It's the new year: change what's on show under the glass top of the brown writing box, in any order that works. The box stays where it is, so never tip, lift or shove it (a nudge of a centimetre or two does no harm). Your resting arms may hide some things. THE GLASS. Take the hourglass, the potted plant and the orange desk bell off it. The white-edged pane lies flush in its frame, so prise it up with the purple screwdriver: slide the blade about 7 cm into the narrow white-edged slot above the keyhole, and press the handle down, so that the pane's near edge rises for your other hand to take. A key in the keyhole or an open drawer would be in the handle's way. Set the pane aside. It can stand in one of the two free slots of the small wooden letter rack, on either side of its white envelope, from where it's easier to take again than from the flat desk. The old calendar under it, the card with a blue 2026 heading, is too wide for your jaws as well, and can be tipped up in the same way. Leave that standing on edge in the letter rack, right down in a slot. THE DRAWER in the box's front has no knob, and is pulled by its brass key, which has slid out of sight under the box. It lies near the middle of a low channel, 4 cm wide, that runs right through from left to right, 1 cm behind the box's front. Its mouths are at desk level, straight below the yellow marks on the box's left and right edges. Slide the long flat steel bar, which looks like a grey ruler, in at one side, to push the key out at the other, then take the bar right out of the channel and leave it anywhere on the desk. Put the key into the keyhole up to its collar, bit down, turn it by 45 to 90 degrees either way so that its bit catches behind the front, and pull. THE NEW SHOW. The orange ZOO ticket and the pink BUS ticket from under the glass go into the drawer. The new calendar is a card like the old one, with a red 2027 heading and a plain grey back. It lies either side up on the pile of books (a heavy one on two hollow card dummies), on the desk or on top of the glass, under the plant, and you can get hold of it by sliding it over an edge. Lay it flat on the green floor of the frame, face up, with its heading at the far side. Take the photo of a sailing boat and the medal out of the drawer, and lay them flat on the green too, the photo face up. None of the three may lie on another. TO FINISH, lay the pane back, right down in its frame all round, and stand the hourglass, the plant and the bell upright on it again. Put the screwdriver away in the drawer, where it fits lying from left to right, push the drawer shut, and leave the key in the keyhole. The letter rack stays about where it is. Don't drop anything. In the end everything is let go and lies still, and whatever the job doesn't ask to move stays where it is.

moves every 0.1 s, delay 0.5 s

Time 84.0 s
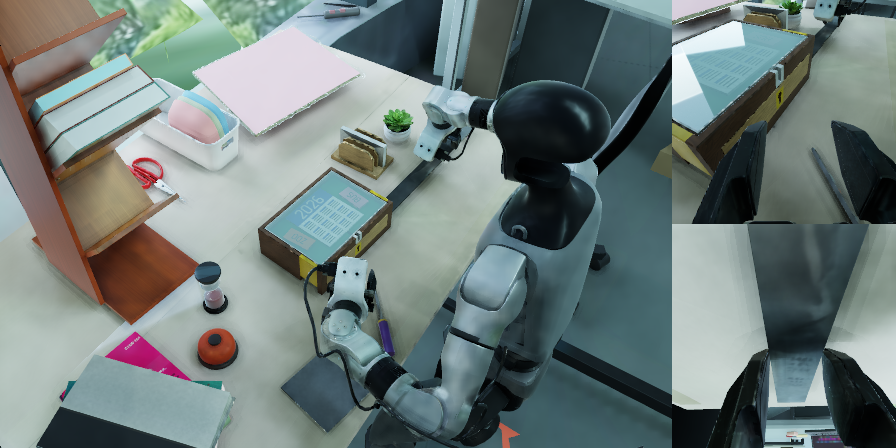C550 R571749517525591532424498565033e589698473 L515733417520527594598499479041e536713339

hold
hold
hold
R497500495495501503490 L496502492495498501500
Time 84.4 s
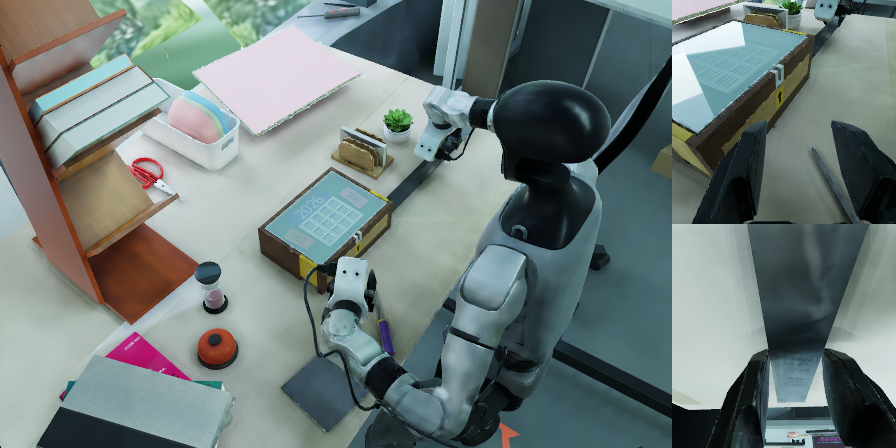C550 R571749517525592531424499565033e589698473 L515733417520527594598499479041e536713339

R491500489490500507490 L491505484491497501500
R484501481486500512490 L485508473486496502500
R477501475484499514490 L481508468484495502500
R478501479488498511490 L485506475488496502500
R476501475490498509490 L486505477489496501500
R473501470491498508490 L485506476489496501500
R467501463490498509490 L485506475488496501500
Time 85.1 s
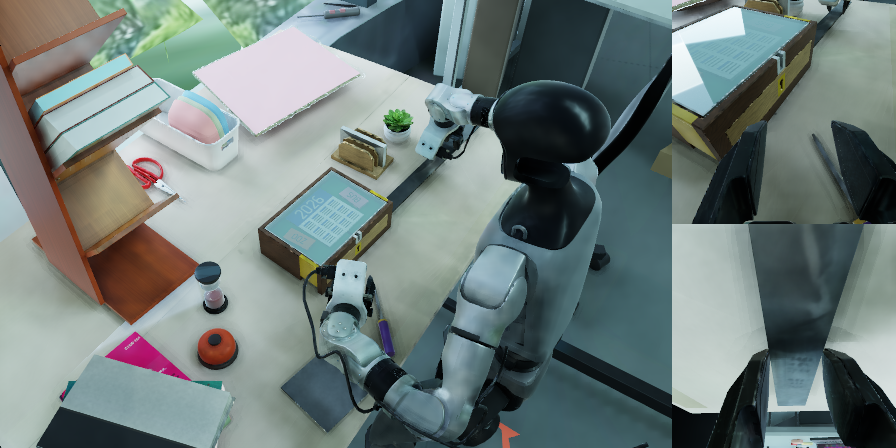C550 R571749516522595524426500567033e590698473 L512735413517536592598500481041e535710337

R465501461490498508490 L487505479490496501500
R465501461491498507490 L492503487494497501500
R466501460492498507490e490500498 L495501493497498501500
R466501460493498507490e489499498 L497500497
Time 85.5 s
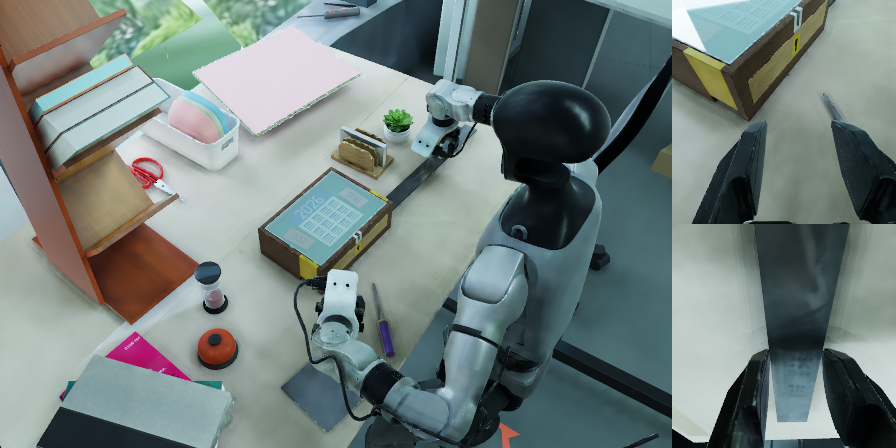C550 R567750511513598515426500568033e591698473 L508738405514549586599500485041e535705334

R468502461493498506490 L498500498
R471502465494498505490 L498501498
R473502467494498505490 L498500498
R479502474495498504490 L499500498
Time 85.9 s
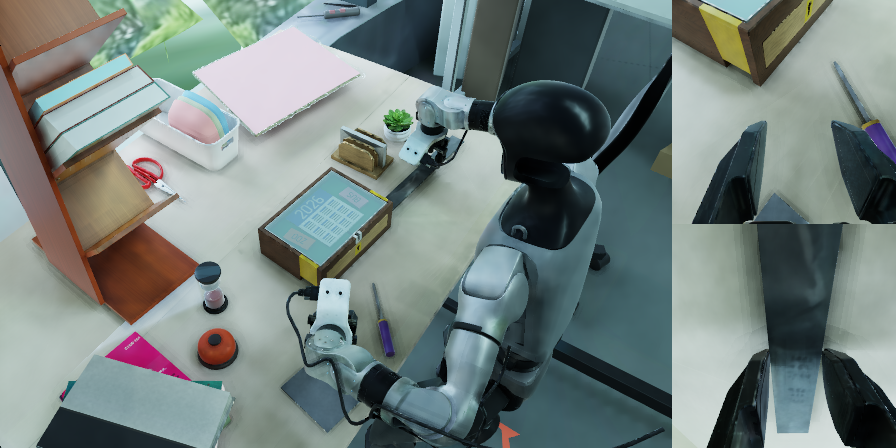C550 R557750499506600506426500568033e589699473 L505739399510557581599500487041e535701332

R482501477495498503490 L499500498
R483501478496497503490e490497498
R482502477496497503490e489496498
R485502479496497503490
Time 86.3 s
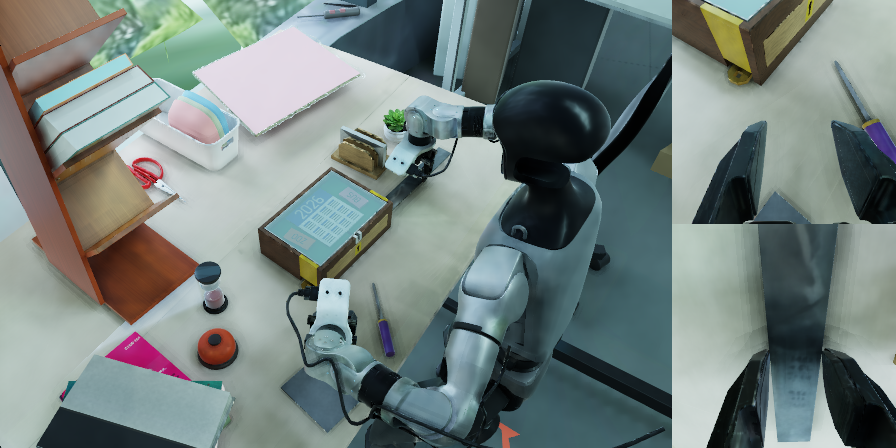C550 R550750491502600502426500568033e587699472 L505739399510558581599500488041e535701332

R488502484496498502490
R488501483496497503490
R487502483496497503490
R486502482496497503490
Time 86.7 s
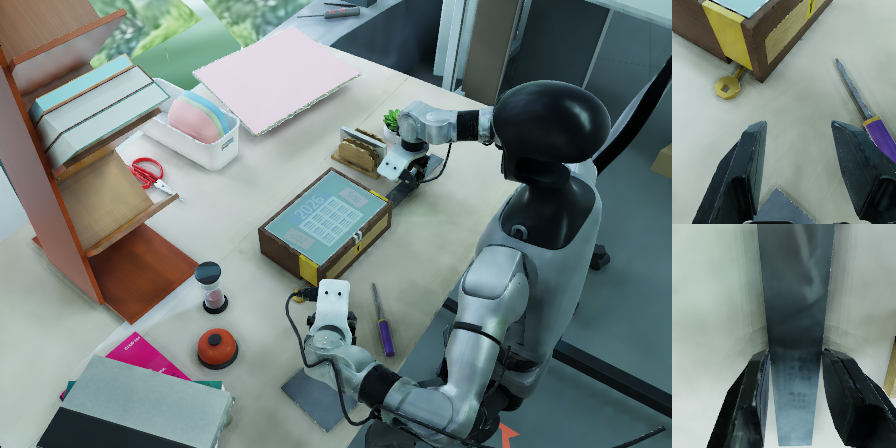C550 R546750486500600500427500568033e584699472 L505739398510558581599500488041e535700332

R486501482496497503490
R487501483497497503490e492496499
R489501485497497503490e494496499
R491502486497497502490
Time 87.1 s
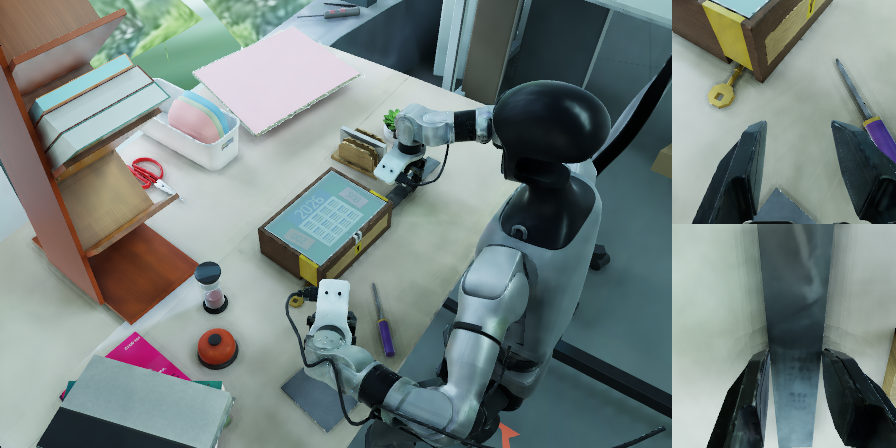C550 R544750484499600499427500568033e583698472 L505739398510558581599500488041e535700332

R492501489497497502490
R492501489497497502490
R492501489497497502490
R493501489497497502490
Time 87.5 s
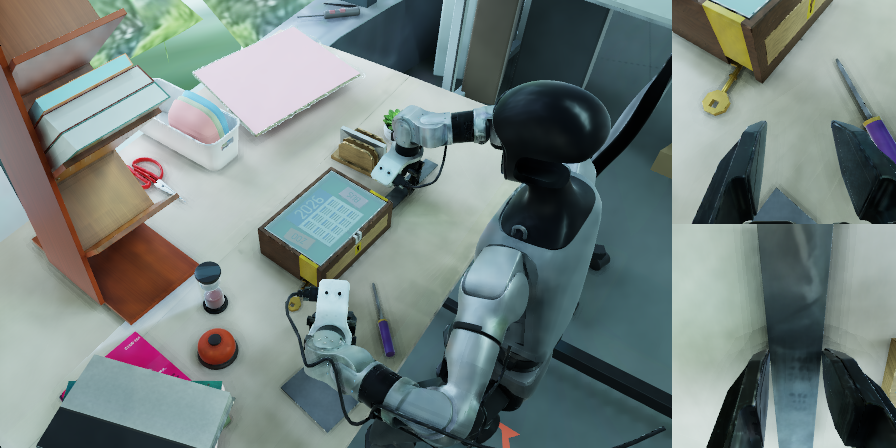C550 R542750482498600498427500568033e582698471 L505739398510558581599500488041e535700332

R492501489497497502490
R492501489498497502490
R490501483497497502490 L503502501500506504492
R487500478497497502490 L507503501499512509492
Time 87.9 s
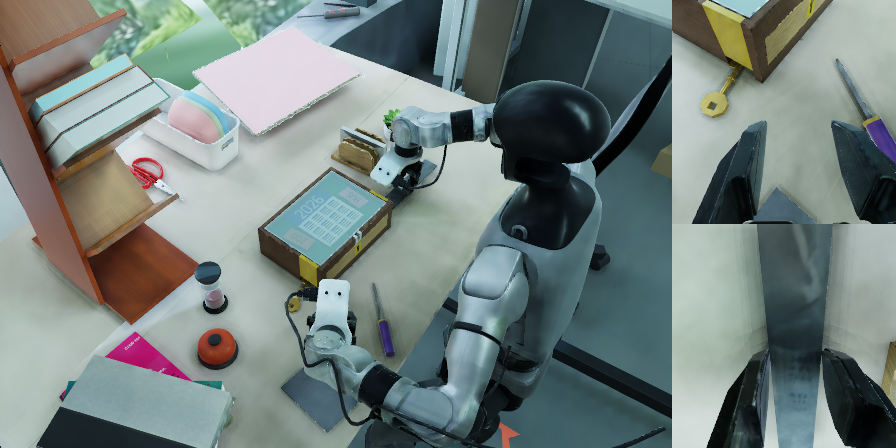C550 R542750482498600497427500569033e581697471 L505739398510558581599500488041e535700332

R488500480497497502490 L512505501497520516495
R490500484498497501490 L515507500496525519500
R499500496499497500490 L516506500496528521500
R506500504500497500490 L516507499497529521500
R516500517501496499490 L515507498497530521500
R525500528502498498490 L514506497498530521500
R528500534503498497490 L514507496498530520500
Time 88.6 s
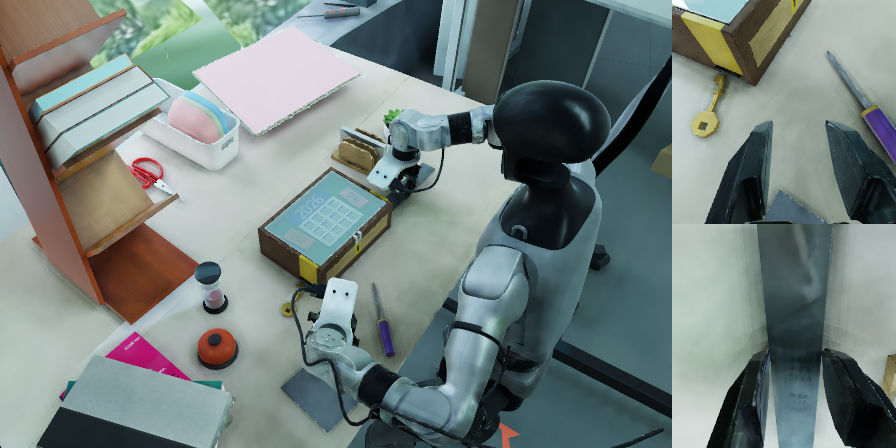C550 R541750480497600497428500569033e581697471 L507740398514561578596511474033e534700333

R528500535504499497490e515489506 L513506496498530519500
R528500535504498496490e511490504 L512506496498531519500
R529500537505499496490 L512506495498531519500
R528500537506498495490 L512506494498531518500
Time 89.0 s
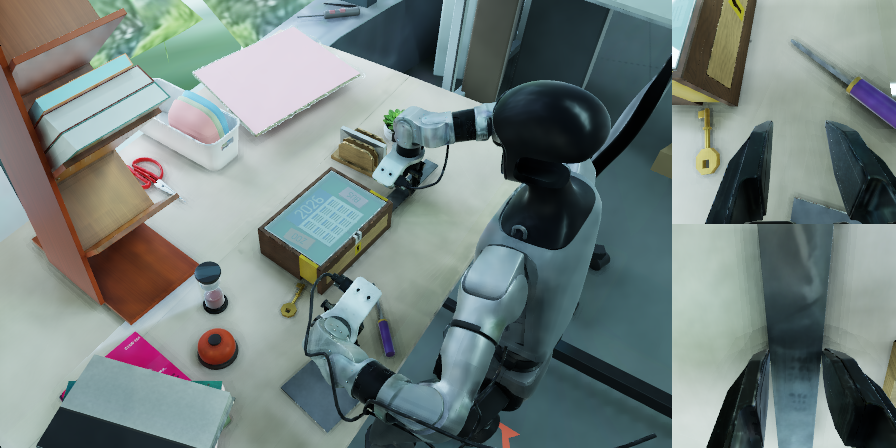C550 R544750483499600498426500567033e583696472 L511742398523568569576532443033e532701334

R529500539508499494490 L512506494498530518500
R531500540511499492490 L511505495498530518500
R532499541512500491490 L510505495498531518500
R532499541513500490490 L510504496498531518500
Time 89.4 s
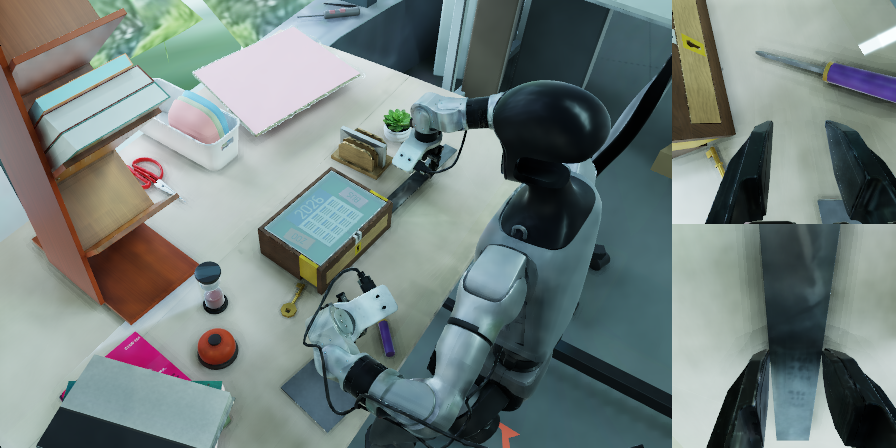C550 R557750498505600504426501567033e589693474 L515744396529576557537546419033e529701336

R532499540514500489490 L510505495497531518500
R531499533513499490490 L509504496497531518500
R534499526512499490490 L508504497497531518500
R534500508507499493490 L508504497497531517500
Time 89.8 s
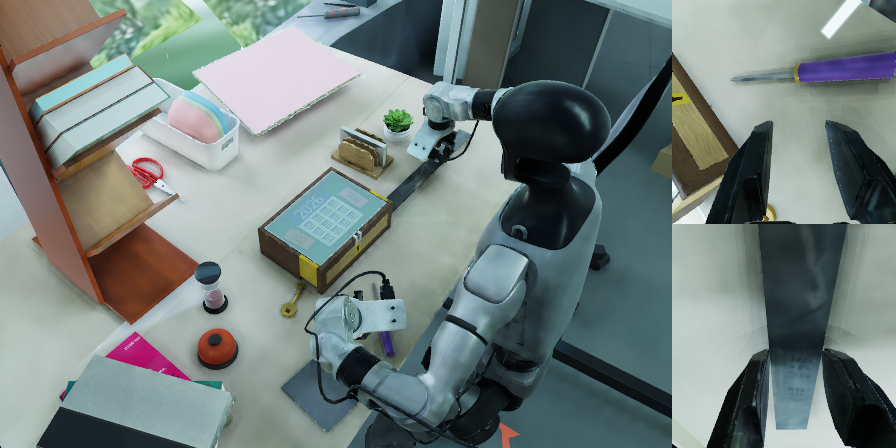C550 R567750510512598514425500566033e590693475 L517745394529584545496549413033e526702339

R533499495504499496490 L509504497496531517500
R525500487 L508503498496532517500
R513502485 L508503498495532517500
R502502490 L508503498495532516500
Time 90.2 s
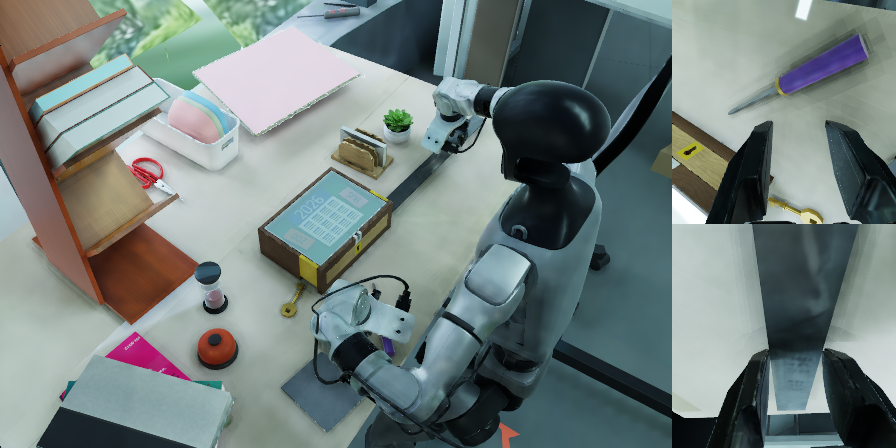C550 R576749520521594527425498566033e591693474 L519745393525590535460542419033e524702341

R498500495 L508504499494532515500
R496500499 L508504499494529513500e486489515
R497500500 L508504499493527512500e486487515
R498500501 L507504497493521509500
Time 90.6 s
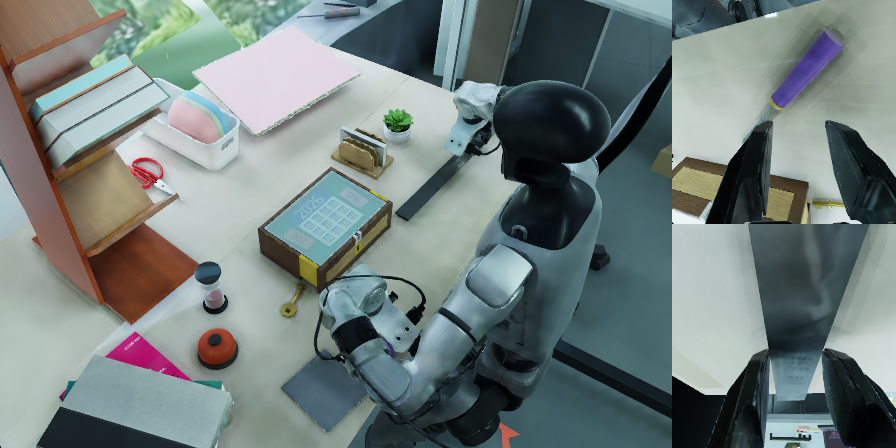C550 R589749519528591531425500566033e601690475 L521745393514596523422525442033e520702345

R498500501 L509505499495517506500
L506504499497510503500
L503503499498506502500e497497504
hold
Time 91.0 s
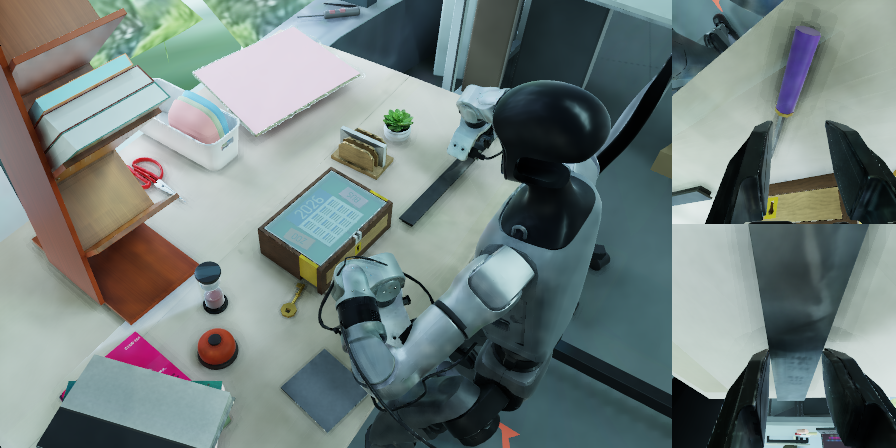C550 R589749518527591531424500565033e603689475 L522745394503599515405508469033e517700350

hold
hold
hold
hold
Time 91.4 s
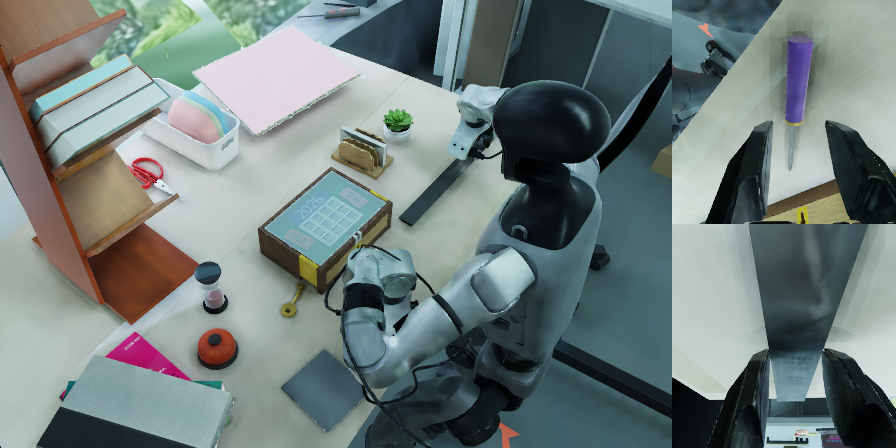C550 R589749518526591531424499565033e603689475 L523746394499599511401500485033e514698353

hold
R500500499500500500516 L501506502
R500500499500500500516 L500513504
R500500499500500500514 L499518503
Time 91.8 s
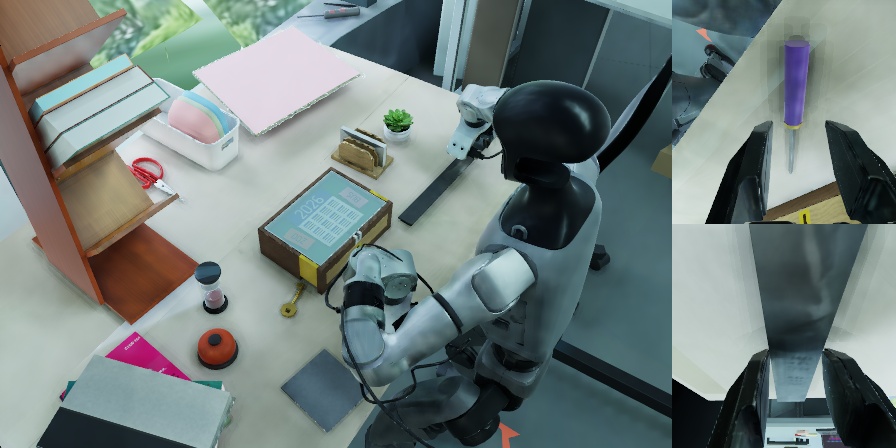C550 R588749518526591531424499565033e603689475 L523746393498600510401499487033e514697353

L498518501
R500491499 L497516500e503506498
R501481499 L497514500e502503498
R493470496499504504500 L497509498
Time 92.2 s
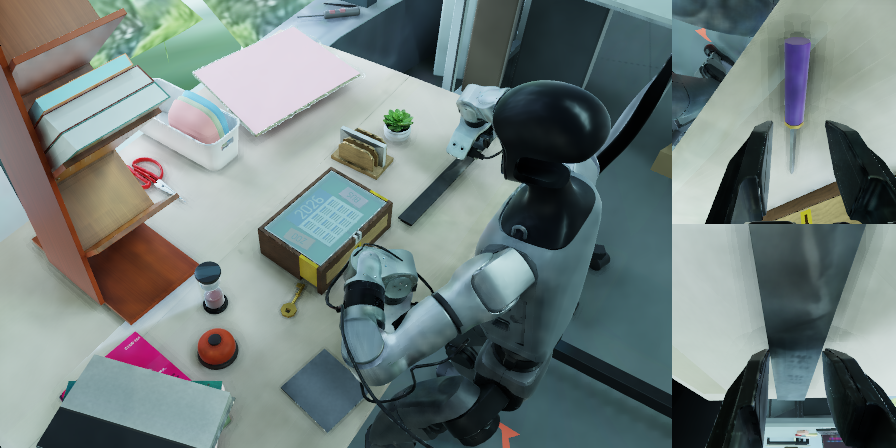C550 R588749518526591532425498566046e603689475 L524748394498599510401500487033e514699354

R485467492498507509500 L499504499
R474472486497513517500
R467478482496517523500
R463483479496520527500
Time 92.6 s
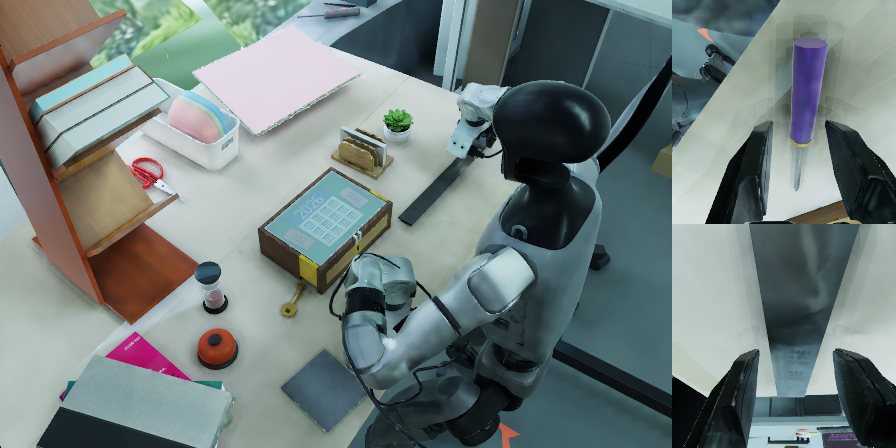C550 R589747518526591532425498566048e603688475 L524753395499600510401500488033e515703354

R463484480496521528500 Le498492498
R466485482496521529500 Le497491498
R469487481496520528500
R470486482496520529500 L502501501
